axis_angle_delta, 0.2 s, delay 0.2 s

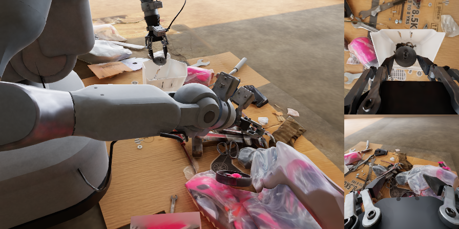R 417 -326 220, 78 24 -59, 28 -96 -2, 101. L 409 286 161, 2 -36 -93, -100 -3 -1, 60. Camera -64 -801 718, 36 72 -59, 90 -44 1

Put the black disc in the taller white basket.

left position: 0.6 -1.8 -4.3; rotation: 0.77 0.11 -0.63 2.4; gripper: 1.9
